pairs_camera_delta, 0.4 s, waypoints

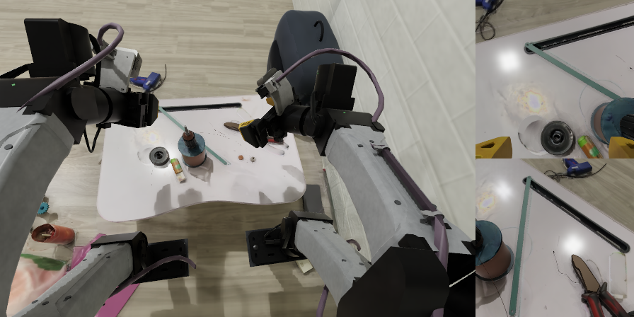R 47 -105 537, -67 -25 70, 64 -67 37, 94. L -214 -113 483, 5 -24 97, 99 17 -1, 52. Camera 650, 7 -41 -91

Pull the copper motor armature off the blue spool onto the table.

R: position x=-61 y=+41 z=+64 rotation rx=+8.3 ry=-23.9 rz=-16.2 | L: position x=+41 y=+45 z=+49 rotation rx=+11.8 ry=+8.5 rz=+9.1 grip=-1
